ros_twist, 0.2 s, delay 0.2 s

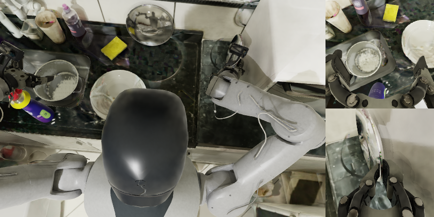R 548 -344 123, 79 -41 -46, -41 -91 11, 4. L 361 441 267, 75 -30 -59, -40 -92 -4, 120. Camera 18 -44 1008, 30 2 -95, 10 -100 1

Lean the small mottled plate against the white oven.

right_twist: {linear: {x: 0.000, y: 0.000, z: -0.019}, angular: {x: 0.02, y: -0.01, z: -0.01}}
right_gripper: {position: 0.000}
left_twist: {linear: {x: 0.000, y: 0.000, z: 0.000}, angular: {x: 0.00, y: 0.00, z: 0.00}}
left_gripper: {position: 0.120}
